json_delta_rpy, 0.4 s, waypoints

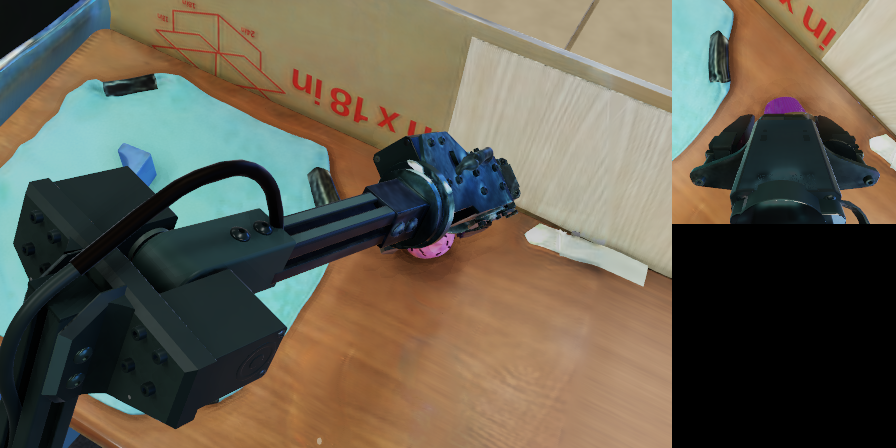R 406 -54 29, 31 31 -90, 72 -69 1, 55. Camera 44 -192 608, 47 29 -83, 52 -85 0

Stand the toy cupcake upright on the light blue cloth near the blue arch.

{"arm": {"position": {"x": 1.8, "y": -3.1, "z": 0.0}, "rotation": {"roll": 0.2, "pitch": 0.2, "yaw": 8.1}, "grip": 1.00}}
